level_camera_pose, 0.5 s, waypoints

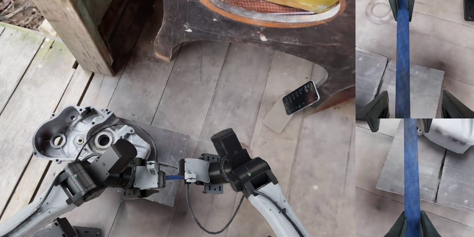R 38 848 131, -65 76 1, -2 -2 100, 11. L -65 844 119, 66 75 1, 2 0 -100, 51. Camera 1057, 0 94 34, 100 0 0
R509712283435576501498498600011 L484711280566575501502500400051

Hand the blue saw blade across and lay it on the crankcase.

R510713281436577498497500600005 L484711280566575503504500400050
